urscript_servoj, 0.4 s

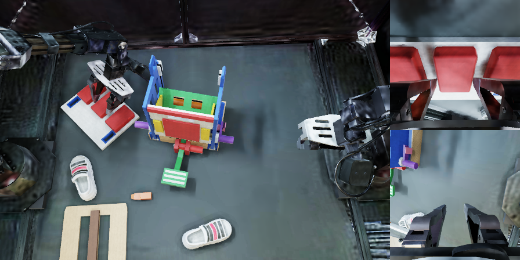R joints 0 -44 49 0 67 -92, 2 -273 183, 0 29 -96, 4 -96 -29, 29. L joints 44 25 15 -1 80 -1, 202 254 27, -36 36 -86, -71 -70 1, 48. Camera -231 -17 837, 39 0 -92, -3 -100 -1
servoj([-0.0034, -0.7706, 0.8488, -0.0056, 1.1732, -1.5971]) # right
rq_move(134) # right
servoj([0.7742, 0.4338, 0.2601, -0.0211, 1.3986, -0.0211]) # left
rq_move(57) # left

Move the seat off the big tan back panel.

rq_move(132) # right
servoj([0.7712, 0.4374, 0.2587, -0.0216, 1.3940, -0.0271]) # left
rq_move(11) # left
